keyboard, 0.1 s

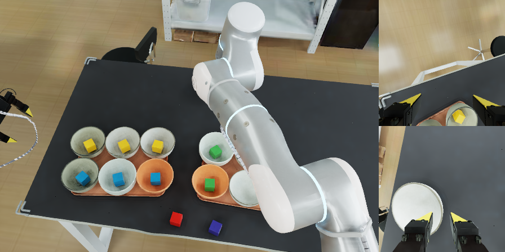R 105 858 772, -6 97 25, 21 26 -94, 24. L -503 766 542, 10 97 24, 37 -26 89, 84. Camera 940, 0 82 58, 100 0 0

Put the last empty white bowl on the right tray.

R> f7 w1
